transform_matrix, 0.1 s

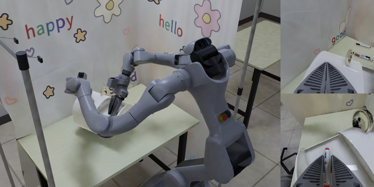R 446 203 184, -11 54 -83, 99 -4 -15, 22. L 620 242 251, 52 -55 -66, -73 -69 0, 0. Camera -794 1015 1332, 63 -53 -56, -64 -77 0
right matrix: 0.116 0.988 -0.106 0.446 0.839 -0.040 0.543 0.203 0.532 -0.151 -0.833 0.184; gripper: 0.022
left matrix: 0.449 -0.726 0.520 0.620 -0.479 -0.688 -0.546 0.242 0.754 -0.004 -0.657 0.251; gripper: 0.000

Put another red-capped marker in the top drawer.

right matrix: 0.106 0.990 -0.093 0.452 0.838 -0.039 0.544 0.203 0.535 -0.136 -0.834 0.187; gripper: 0.028
left matrix: 0.450 -0.726 0.519 0.620 -0.479 -0.687 -0.546 0.242 0.754 -0.002 -0.657 0.251
